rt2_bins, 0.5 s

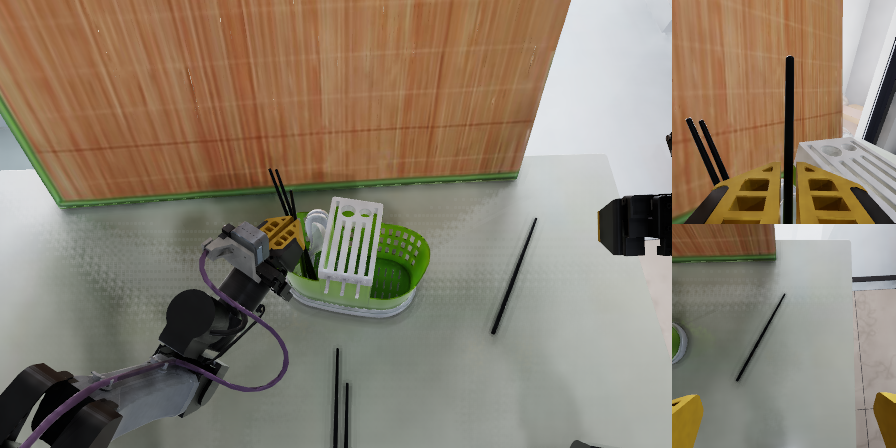R 275 -358 315, 49 -2 -87, -1 -100 1, 93. L 345 71 211, 78 -61 14, -63 -77 14, 4. Camera 32 22 849, 44 -2 -90, -5 -100 -1

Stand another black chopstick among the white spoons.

0 128 128 128 128 128 128 0 128 128 128 127 128 128 183
